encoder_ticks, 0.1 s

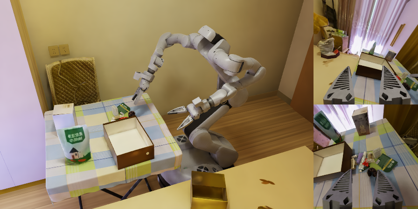R joints -31 -79 -37 -144 126 -11 -63, 473 -178 151, 57 14 -81, -12 -96 -25, 93. L joints 126 -16 -8 -165 -16 24 -14, 345 247 237, 94 -3 -34, 8 -95 30, 119. Camera 910 1480 1286, -29 -77 -56, -94 35 0
1690,1146,1632,410,3484,1922,1328,93,3478,1861,1960,166,1871,2316,1893,119

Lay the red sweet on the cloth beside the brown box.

2075,1153,1205,449,3553,2002,1326,85,3478,1861,1960,166,1871,2316,1893,119
